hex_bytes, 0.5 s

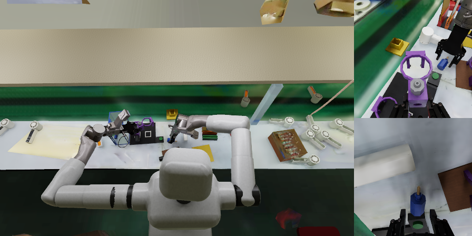R -44 1192 565, -31 95 5, -16 0 -99, 43. L -237 1063 580, 70 58 42, 51 0 -86, 30. Camera 1234, 0 85 52, 100 0 0

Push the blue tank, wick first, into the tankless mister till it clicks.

7F88078C580080080060A800800800800800800FFF
